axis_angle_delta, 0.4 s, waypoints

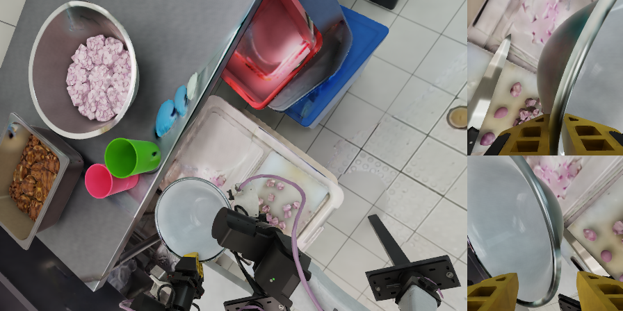R 323 108 237, 18 61 -77, -20 -74 -64, 43. L 257 260 205, 59 -19 -79, 76 -22 61, 8. Camera 422 -157 869, 7 31 -95, -34 -88 -32

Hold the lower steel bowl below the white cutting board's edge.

right position: 0.5 2.1 -3.7; rotation: -0.73 0.69 -0.03 2.5; gripper: 4.4
left gripper: 0.0
